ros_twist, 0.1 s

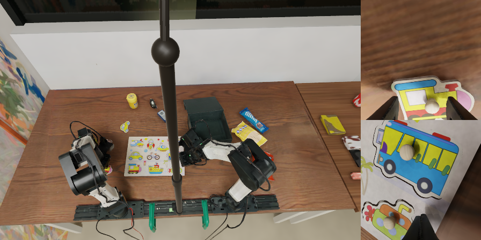R 212 -33 28, 11 43 -90, 32 -87 -38, 0. L 216 361 25, 3 1 -100, -35 -94 -2, 40. Camera -199 1 997, 56 -3 -82, -5 -100 0

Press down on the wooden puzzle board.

right_twist: {linear: {x: 0.002, y: 0.003, z: 0.004}, angular: {x: 0.00, y: 0.00, z: 0.00}}
right_gripper: {position: 0.000}
left_twist: {linear: {x: 0.005, y: 0.003, z: 0.005}, angular: {x: 0.00, y: 0.00, z: 0.00}}
left_gripper: {position: 0.040}
